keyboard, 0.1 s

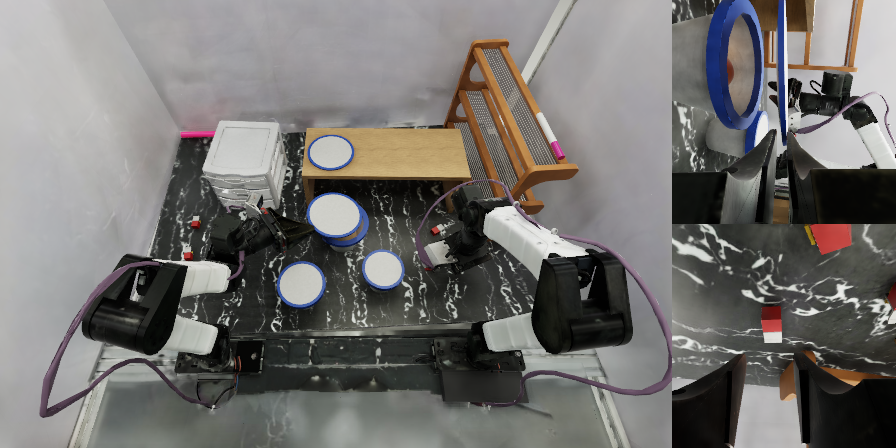R 330 781 361, 6 100 3, -38 -1 92, 38. L -85 687 395, 81 14 57, 11 -99 7, 4. Camera 846, -2 86 51, 100 2 0

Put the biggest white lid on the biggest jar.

L> w1 x4
